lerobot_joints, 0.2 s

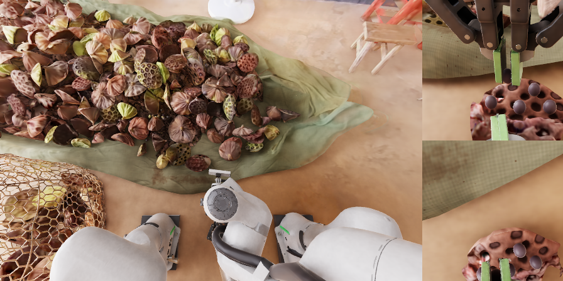R joints 76 -2 -6 -160 9 157 65, 121 52 76, -7 1 -100, -3 -100 0, 10. L joints -22 -76 -122 -149 -33 117 -110, 68 52 49, 88 28 -38, 31 -95 0, 0. Camera 172 76 779, 32 0 -95, 0 -100 0
{"right_j1.pos": 76.2, "right_j2.pos": -1.7, "right_j3.pos": -5.7, "right_j4.pos": -159.6, "right_j5.pos": 8.8, "right_j6.pos": 156.7, "right_j7.pos": 65.3, "right_grip.pos": 12, "left_j1.pos": -22.4, "left_j2.pos": -76.0, "left_j3.pos": -121.7, "left_j4.pos": -149.0, "left_j5.pos": -32.6, "left_j6.pos": 117.0, "left_j7.pos": -110.2, "left_grip.pos": 0}

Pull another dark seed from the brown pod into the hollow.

{"right_j1.pos": 76.1, "right_j2.pos": -2.5, "right_j3.pos": -5.7, "right_j4.pos": -159.8, "right_j5.pos": 8.2, "right_j6.pos": 156.1, "right_j7.pos": 65.7, "right_grip.pos": 0, "left_j1.pos": -21.7, "left_j2.pos": -75.4, "left_j3.pos": -122.5, "left_j4.pos": -148.6, "left_j5.pos": -34.0, "left_j6.pos": 118.1, "left_j7.pos": -110.4, "left_grip.pos": 0}
